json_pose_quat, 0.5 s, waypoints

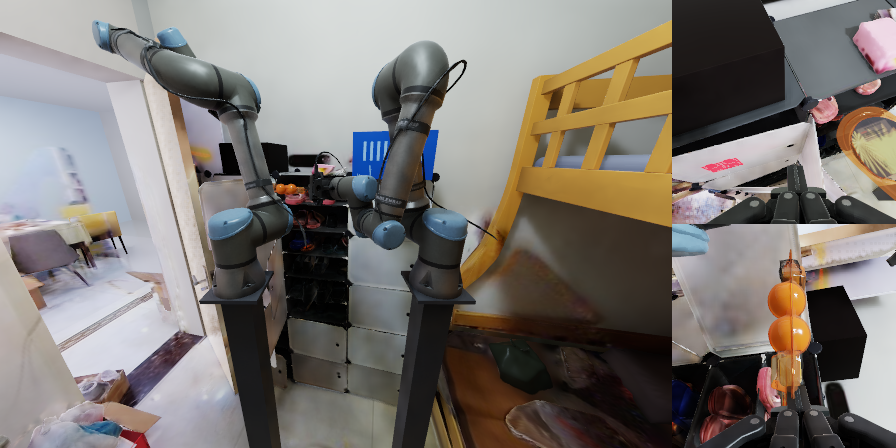R 267 118 273, 73 68 -9, 16 -4 99, 3. L 439 472 528, 50 -31 -81, -53 -85 0, 0. Camera -562 6 387, 95 0 -30, 0 -100 0
{"right": {"position": [0.267, 0.118, 0.273], "rotation": [0.228, 0.342, 0.655, 0.634], "gripper": 0.003}, "left": {"position": [0.439, 0.472, 0.528], "rotation": [0.086, 0.915, -0.261, 0.297], "gripper": 0.000}}

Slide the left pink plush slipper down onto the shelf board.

{"right": {"position": [0.257, 0.153, 0.429], "rotation": [0.243, 0.371, 0.644, 0.623], "gripper": 0.000}}
